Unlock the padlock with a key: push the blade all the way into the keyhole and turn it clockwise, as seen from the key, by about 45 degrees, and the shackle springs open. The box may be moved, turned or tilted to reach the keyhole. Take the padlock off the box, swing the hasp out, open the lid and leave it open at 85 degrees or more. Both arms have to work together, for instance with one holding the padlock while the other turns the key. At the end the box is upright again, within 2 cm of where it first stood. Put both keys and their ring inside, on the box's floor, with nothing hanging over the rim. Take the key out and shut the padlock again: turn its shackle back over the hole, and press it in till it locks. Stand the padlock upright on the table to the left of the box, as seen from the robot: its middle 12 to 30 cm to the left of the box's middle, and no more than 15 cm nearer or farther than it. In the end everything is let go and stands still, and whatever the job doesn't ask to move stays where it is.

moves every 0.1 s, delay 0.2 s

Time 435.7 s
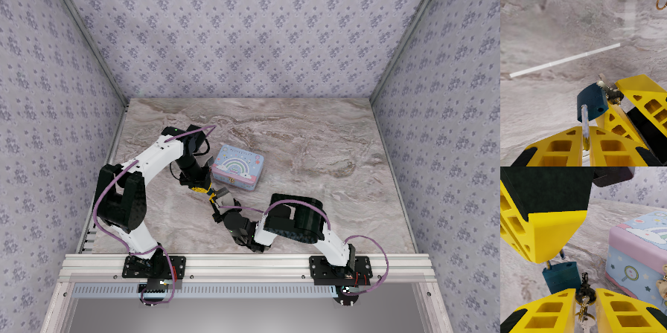C560 R466719352450512585586497551013 L457714349530592476593466486004

R541491491496497497490 L470505494497491512497
R548482501496500498490 L464508491494488517497
R554480514496503497490 L457511484490485521497
R553487520496505496490 L456513482488485523497
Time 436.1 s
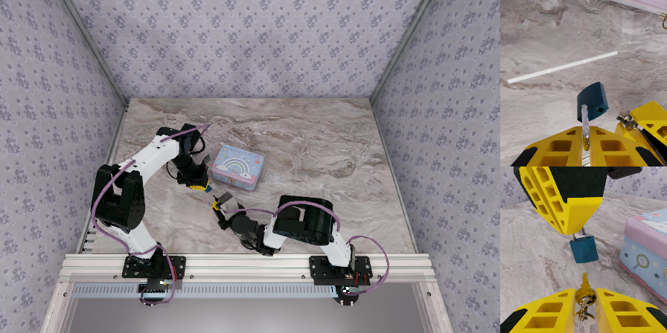C560 R470716343437516576576499564013 L456715353532593482593465488004

R555489528496506494490 L453515481487484525497
R554492530495505492490 L452517479486484526497
R554493530495505491490 L452518478485484526497
R555495530495504490490 L457520477485487523497
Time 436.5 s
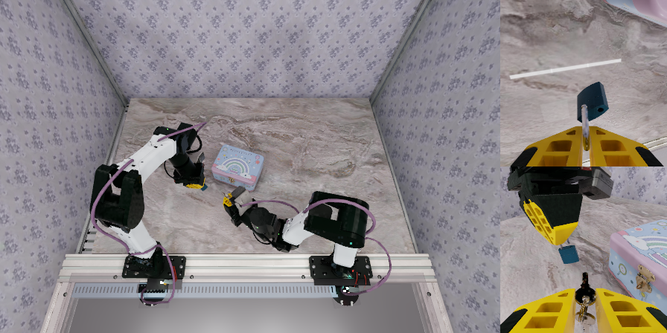C560 R480708345431518570571503570013 L451716355527595485596473499004

R556502529494502489490 L463522475485491520497
R554510526494503487490 L467522474486493518497
R555516525493502487490 L468520475487494517497
R554520522493501487490 L469518476488495516497
